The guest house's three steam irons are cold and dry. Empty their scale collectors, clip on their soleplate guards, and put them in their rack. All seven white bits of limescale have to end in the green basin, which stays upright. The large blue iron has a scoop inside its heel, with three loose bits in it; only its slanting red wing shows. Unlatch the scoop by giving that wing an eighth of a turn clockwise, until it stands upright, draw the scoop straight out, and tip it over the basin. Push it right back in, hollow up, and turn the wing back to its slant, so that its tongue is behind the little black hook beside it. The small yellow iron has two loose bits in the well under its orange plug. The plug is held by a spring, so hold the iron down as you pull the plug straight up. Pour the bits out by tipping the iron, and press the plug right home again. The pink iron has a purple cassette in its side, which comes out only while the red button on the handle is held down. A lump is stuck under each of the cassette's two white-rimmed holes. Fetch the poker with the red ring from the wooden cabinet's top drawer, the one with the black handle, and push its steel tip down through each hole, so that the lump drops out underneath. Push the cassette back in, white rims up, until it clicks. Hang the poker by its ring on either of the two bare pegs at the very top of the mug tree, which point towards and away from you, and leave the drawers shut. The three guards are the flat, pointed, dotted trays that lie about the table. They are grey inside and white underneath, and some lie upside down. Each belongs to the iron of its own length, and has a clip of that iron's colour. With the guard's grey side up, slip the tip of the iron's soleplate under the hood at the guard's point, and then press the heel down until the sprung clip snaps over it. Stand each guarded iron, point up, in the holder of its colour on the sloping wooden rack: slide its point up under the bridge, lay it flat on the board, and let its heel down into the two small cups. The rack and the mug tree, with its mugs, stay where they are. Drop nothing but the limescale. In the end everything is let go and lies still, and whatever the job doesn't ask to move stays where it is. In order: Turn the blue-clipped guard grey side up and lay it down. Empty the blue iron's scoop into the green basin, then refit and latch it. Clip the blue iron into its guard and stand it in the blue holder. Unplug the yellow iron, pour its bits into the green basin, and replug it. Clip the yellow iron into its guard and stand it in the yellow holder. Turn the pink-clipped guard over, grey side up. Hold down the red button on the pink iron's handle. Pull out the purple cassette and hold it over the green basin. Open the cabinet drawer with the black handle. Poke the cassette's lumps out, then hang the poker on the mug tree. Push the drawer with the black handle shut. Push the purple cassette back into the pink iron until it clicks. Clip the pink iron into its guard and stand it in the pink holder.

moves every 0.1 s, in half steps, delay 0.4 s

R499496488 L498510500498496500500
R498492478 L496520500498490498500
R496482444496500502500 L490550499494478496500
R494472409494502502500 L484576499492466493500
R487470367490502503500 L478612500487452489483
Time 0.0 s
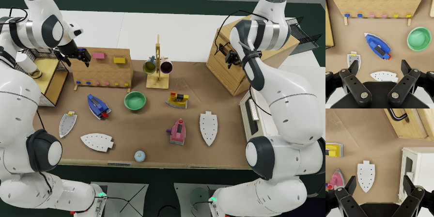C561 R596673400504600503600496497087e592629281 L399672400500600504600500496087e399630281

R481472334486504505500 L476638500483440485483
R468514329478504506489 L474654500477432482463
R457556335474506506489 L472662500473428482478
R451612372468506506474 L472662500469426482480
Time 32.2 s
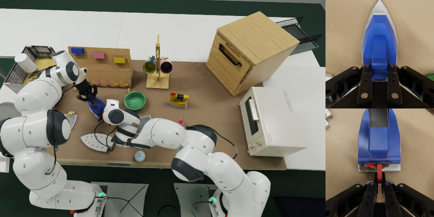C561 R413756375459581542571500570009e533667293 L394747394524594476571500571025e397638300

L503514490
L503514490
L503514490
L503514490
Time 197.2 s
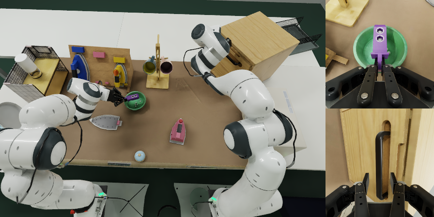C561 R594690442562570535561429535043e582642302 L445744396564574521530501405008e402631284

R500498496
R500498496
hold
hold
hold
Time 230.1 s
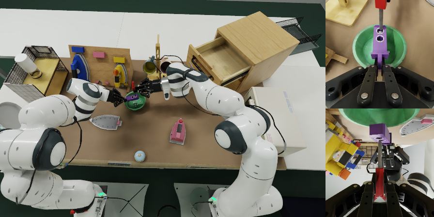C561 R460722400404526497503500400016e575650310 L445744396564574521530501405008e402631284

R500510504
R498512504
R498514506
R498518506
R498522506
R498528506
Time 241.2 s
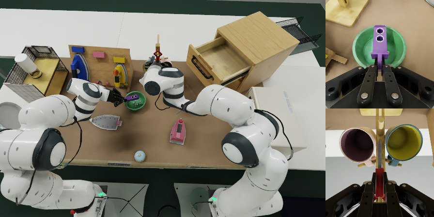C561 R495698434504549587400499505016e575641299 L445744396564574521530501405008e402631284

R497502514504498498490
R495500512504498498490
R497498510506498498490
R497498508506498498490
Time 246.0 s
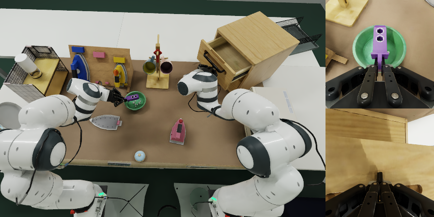C561 R581706433560537571424499565000e587633288 L445744396564574521530501405008e402631284

R562506538
R550506531
R542506527
R537506523
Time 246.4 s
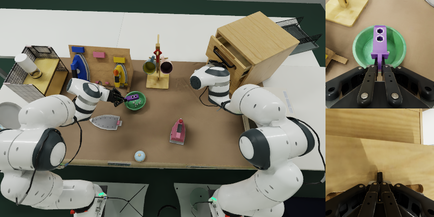C561 R597706441560537571424499565000e591635292 L445744396564574521530501405008e402631284

R535506522
R533506520
R531506520
R523506516
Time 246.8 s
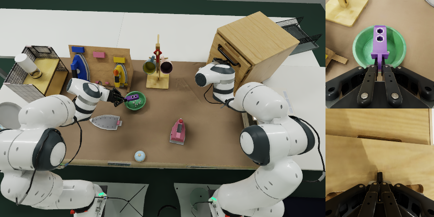C561 R602706445561537570424499565000e592636295 L445744396564574521530501405008e402631284

R517506511
R517506509
R517506509
R517506509
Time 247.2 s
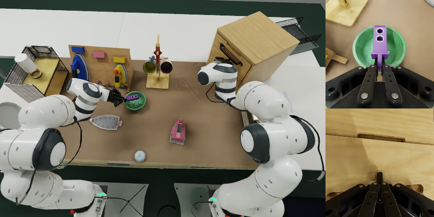C561 R606706447561537570424499565000e593637296 L445744396564574521530501405008e402631284

R517506509
R518504507
R518504507
R518504507
R508504501 L506498494
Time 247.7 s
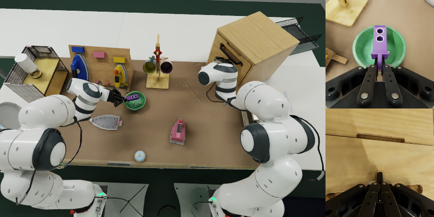C561 R606706447560537571424499565000e594637296 L445744396564574521530501405008e402631284

R496504494 L513494487500504500491
R467502478 L532484466500512500491
R436502462 L552474447500518500491
R408504438492500503499 L576470419500526502491
R396506415485502507499 L593470394500532502491
R401508389465500518499 L605484375500536502491
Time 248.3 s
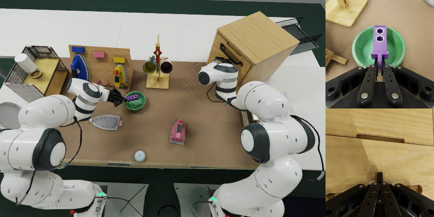C561 R606706447560538571424500565000e594637296 L445744395565574521529501404008e402631284

R413510372446498524499 L609494365500538502491
R423512360434492532499 L608514363500538504491
R424516356429488535499 L603526365500540504491
R420524352427484537514 L597544374500538502491
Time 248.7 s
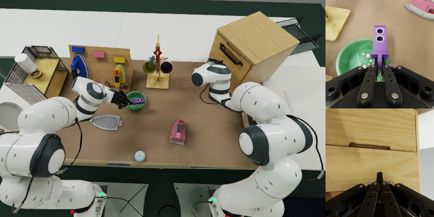C561 R595708445557541571422499563000e591636295 L455740388568573512517500401008e403630280

R416530348425482537505 L590556382502536502491
R411536340423480537540 L564572418502524500491
R403538335423478539534 L545584451502512498491
R397538333425476537540 L533580482
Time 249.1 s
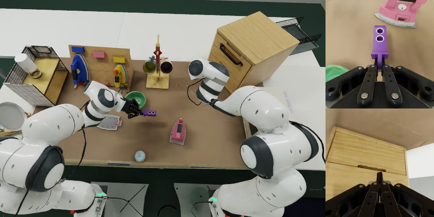C561 R578710427544572553420505560000e589631285 L476740367568573495494499400008e406628274

R393534332429474537531 L530574494
R391532334433472536519 L530552500
R391528334438472534507 L530534502
R391526334442472530500 L524518506
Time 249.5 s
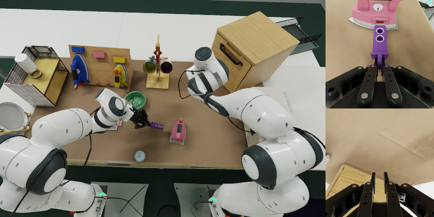C561 R566714409525593528415508551018e587629280 L485747354566573485480498402008e408629274

R389526332446472528500 L519510509
R397532341452476525500 L515508509
R406540349458478521500 L513508509
R438548383471484514500 L513510509
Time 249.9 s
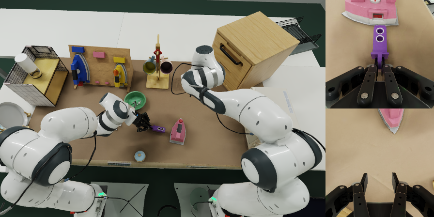C561 R550720387506600497408506538049e586629278 L487755352566573484479497402008e410630280

R464552413481488507500 L513510509
R484544439488494503500 L512510505
R491534457492496503500 L508508503
R492522469496498504500 L504504502
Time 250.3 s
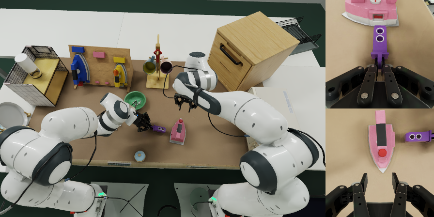C561 R533725365494596473403501525050e585629278 L488755352567573485480498402008e410630280

R492514473496498504500
R490508475
R490506477
R490506477
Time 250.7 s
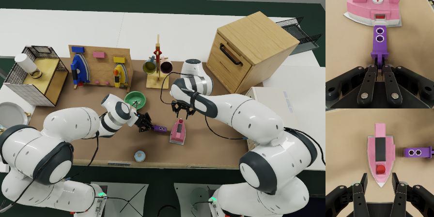C561 R531731359494594468402501522050e584629278 L490756353567573486481499402008e410631281

R490506477
R493504480
R497502486
R501500492
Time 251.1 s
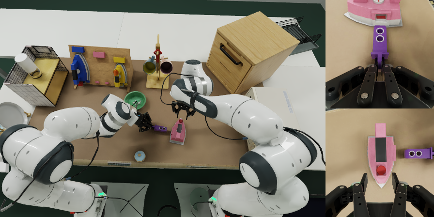C561 R531731358494594467402501522050e584629278 L490757353567573487481499402008e411631281

R504498496
R504496498
R504496498
R504496500
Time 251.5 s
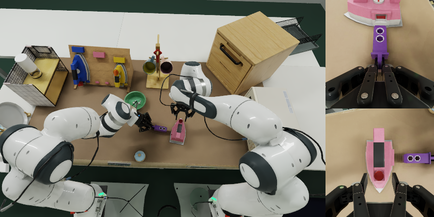C561 R529733356493594465402500521050e584629278 L490757353567573487481499402008e411631281

R504498500
hold
hold
hold
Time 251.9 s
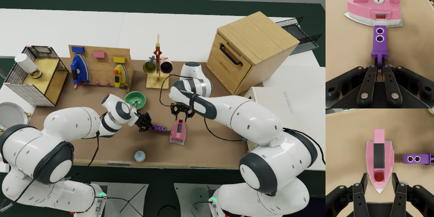C561 R529732355493594466402500521050e584628277 L490757353567573487481499402008e411631281

hold
hold
hold
R498510498 L504498498
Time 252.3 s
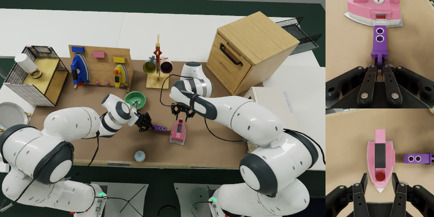C561 R530732355493594466402500521050e584628276 L490757353567573487481499402008e411631281

R496520494 L508498497
R497536488 L512498495
R497544486 L514498495
R495544486 L516500495
R495534490 L514500497
R495528492 L512500497
R492526493 L510500499
R492526493 L510500499
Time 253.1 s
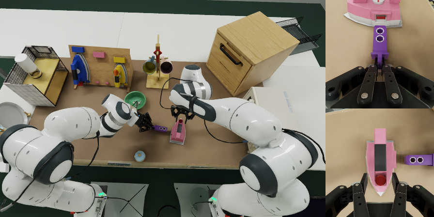C561 R530737354493594467402500521050e584628276 L490756353567573487481499402008e411631281

R492526493 L510500501
R490524495 L508500501
R490518497 L504500500
R490518497
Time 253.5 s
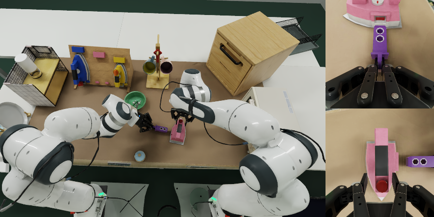C561 R530740352493594467402500521050e584628276 L491756353567573486481499402008e411631281

R490518497
R490516497
R490512499
R490508499
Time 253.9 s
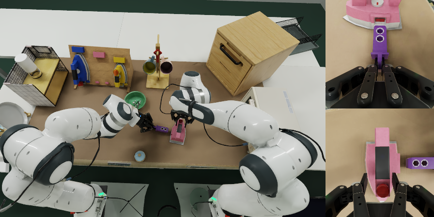C561 R530743351493594467402500521050e584628276 L492756352567573487481500402008e411631281

R490506501
R490506501
R490506501
R490506501
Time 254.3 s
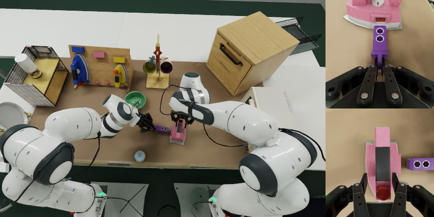C561 R530744351493594467402500521050e584628277 L492756352567573487481500402008e411631281

R492504501
R496500504
R498498506
R502496506
R502496504
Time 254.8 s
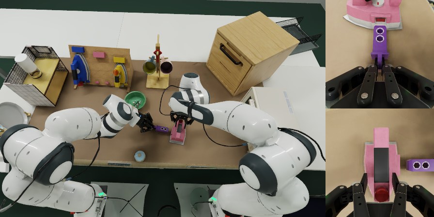C561 R529745350493594466402500521050e584629277 L492756352567573487481499402008e411631281

hold
hold
hold
hold
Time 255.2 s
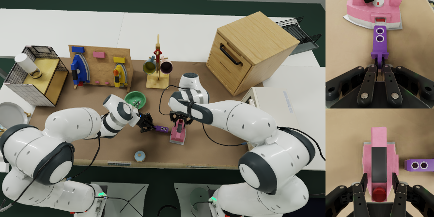C561 R528745351493594466402500521050e584629278 L492756352567573487481499402008e411631281

R502500496
R502500496
R502500498
R504500498
R504500498
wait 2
R502500498500500500460 L504502500
R500500500500500500460 L508502499
R502504498500500500460 L514502497500502502491
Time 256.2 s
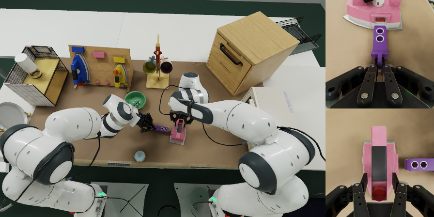C561 R529745351492594466402500521050e584629278 L492756353567573487481499402008e411631281

R502508498500500500464 L520502495
R502510498500500500475 L520502495
R502514496500500500475 L518502495
R502514496500500500475 L512502497
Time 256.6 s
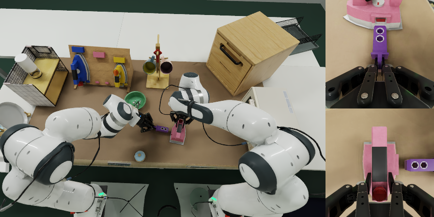C561 R529745351493594466402500521030e584629278 L493756353567573487481499402008e411631281

R502514496 L506502498
R502514496
R502514496
R502514496
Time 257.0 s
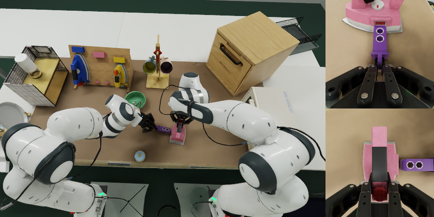C561 R529745351493594466402500521025e584629278 L495756352567573486481499402008e412631282

R502514496
R502514496
R502514496
R502514496
R502514496
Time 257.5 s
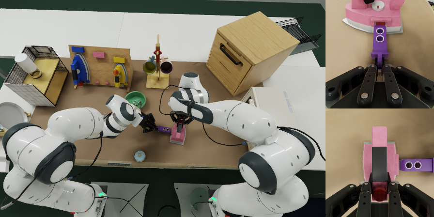C561 R529745351493594466402500521025e584629278 L496756352567573486481499402008e412631282

R502514496 L502500500
R502514496 L506498498
R502514496 L508498499
R502514496 L508498499
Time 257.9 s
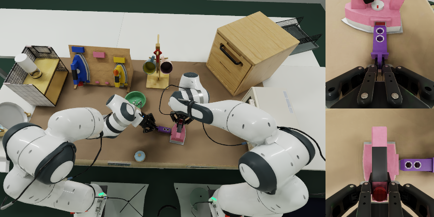C561 R529745351493594466402500521025e584629278 L496756352566573486481499402008e412631282

R502514496 L506500500
R502514496 L502500500
R502514496
R502514496
R502514496 L502500500
R502514496
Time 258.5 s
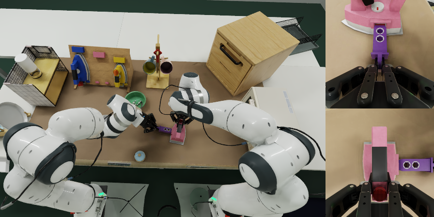C561 R529745351493594466402500521025e584629278 L497756352566574486480499402008e412631282

R502514496 L504500498
R502514496 L504500498
R502514496 L506500498
R502514496 L506500498
R502514496 L510500499
R502514496 L512500499
R502514496 L514500497
R502514496 L516500497
R502514496 L512500499
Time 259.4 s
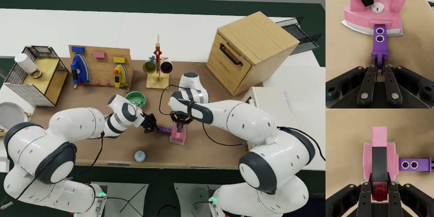C561 R529745351493594466402500521025e584629278 L498756351566574486480499402008e412632282

R502514496 L508500499
R502514496 L506500500
R502514496 L506500500
R502514496 L506500500
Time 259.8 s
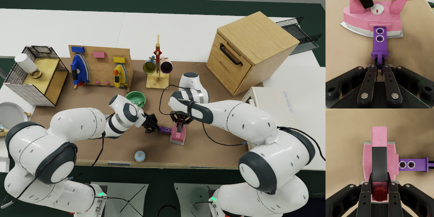C561 R529745351493594466402500521025e584629278 L499756351566574486480499402008e413632283

R502514496 L506500500
R502514496 L506500500
R502514496 L506500500
R502514496 L506500500
R502514496 L506500500
R502514496 L512500499
R502514496 L516500497
R502514496 L518500497
R502514496 L518500495
R502514496 L520500495
R502514496 L522500496
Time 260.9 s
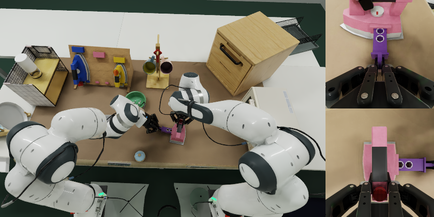C561 R529745351493594466402500521025e584629278 L501756351566574486480499402008e413632283

R502514496 L522500494
R502514496 L522500496
R502514496 L520500495
R502514496 L520500495
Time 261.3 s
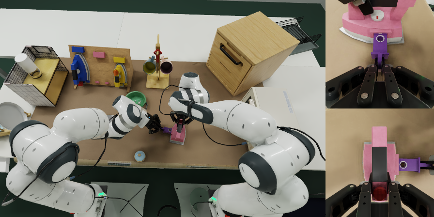C561 R529745351493594466402500521025e584629278 L504756350566574486480499402008e414632284

R502514496 L520500495
R502514496 L522500496500500498491
R498514498 L524500496
R496512498 L524500496
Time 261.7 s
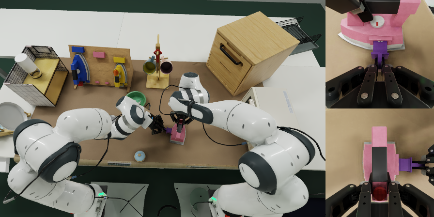C561 R529745351493594466402500521025e584629278 L509756349566574486480499402008e415633285

R496512498 L516500497
R492512499 L514500497
R490512499 L516500497
R486512501 L520500497
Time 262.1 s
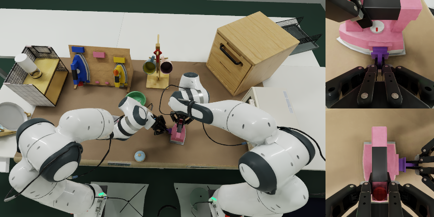C561 R529745351493594466402500521025e584629278 L512756348566574486480499402008e416633286

R484512501 L522500496500502498491
R480510501 L530498494
R476510502 L537498492
R472510502 L545498491
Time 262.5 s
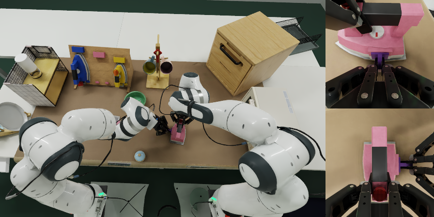C561 R529745351493594466402500521025e584629278 L515756348566574486480499402008e417634286

R468510502 L549498487
R464510502 L547498487
R458510501 L549498485498504496491
R454510501 L553498484498506496491
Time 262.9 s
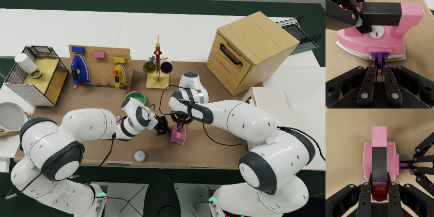C561 R529745351493594466402500521025e584629278 L515756348566574487481499402008e417634287

R450510501 L555498484498506496491
R446510502 L557498482498506494491
R442510502500502506490 L560498480498506494491
R440510502499502508490 L558498480498506494491
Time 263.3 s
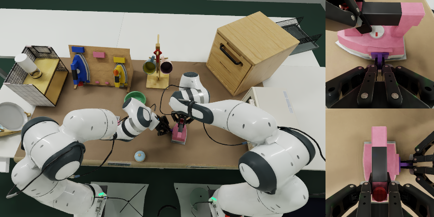C561 R530745352495594466402502520025e584629278 L516757348566574488482500402008e418634287

R438510502499502508490 L558498480496506494491
R438510500499502508490 L556498480496506494491
R438510500499502508490 L556498480496506494491
R436510500499502508490 L556498480496506494491
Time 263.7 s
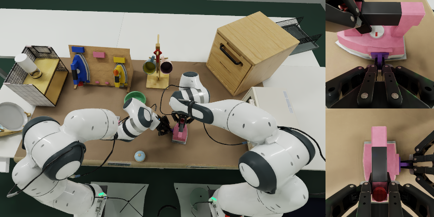C561 R531745352496594466402503520025e584629278 L517757348566574488482500402008e418634287

R436510500499502508490 L554498480496506494491
R436510500499502508490 L554498480496506494491
R436510500499502510490 L554498480496506494491
R436510500499502510490 L547498481496506496491
R436510500499502510490 L539498483496506496491
R436510500499502510490 L531498486498504496491
R436510500499502510490 L521498489
R436510500499502510490 L511498493498504498491
R436510500499502510490 L502500496
R444510500499502508490 L492500499500502500491
R450510501499502508490 L482500501
R458510499500502506490 L478500502
R466510500 L476500504
R468510500 L474500504
R474510500500500504490 L474500504
R480510501 L474500504
R484510499500500502490 L474500504
R490510499 L474500504
R496510500 L476500504
R496510500 L478500502
R498510498 L480500503
R500510498 L482500501
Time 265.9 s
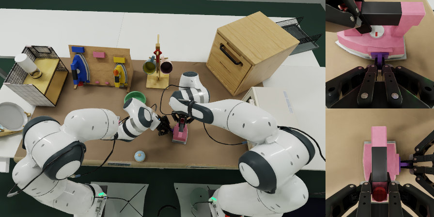C561 R532745352497594466402504520025e584629279 L518757348566574488482500402008e418635287

R500510498 L482500501
R500510498 L482500501
R500510498 L482500501
R500510498 L482500501
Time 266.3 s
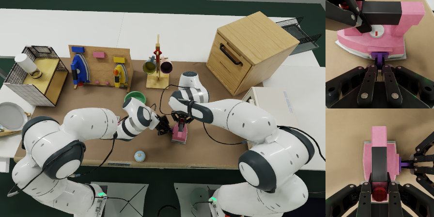C561 R531745352496594466402503520025e584629279 L517757349566574487482499402008e418635288

R500510496 L484500501
R500508498500500500514 L488500501502500502519
R500504498500500500510 L492500499502500502519
R500502498500500500533 L492500499502500502519
R498500500500500500529 L494500498502500502510
R498496504502500500521 L499500492
R498492506502500500511 L503500488
R498490506 L497490490
